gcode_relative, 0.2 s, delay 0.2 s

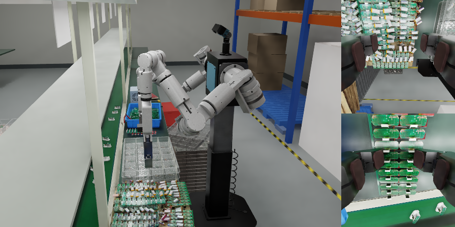R 516 -365 44, 1 16 -99, 7 98 16, 57. L 494 560 291, 0 2 -100, -2 -100 -2, 101. Camera 518 1776 955, -10 -93 -34, -99 10 0

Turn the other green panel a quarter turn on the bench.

T1 G91 G1 X1.7 Y6.5 Z5.6 A-1.0 B-1.6 C7.5 S55.6
T2 G91 G1 X0.0 Y0.0 Z0.0 A0.0 B0.0 C0.0 S100.5
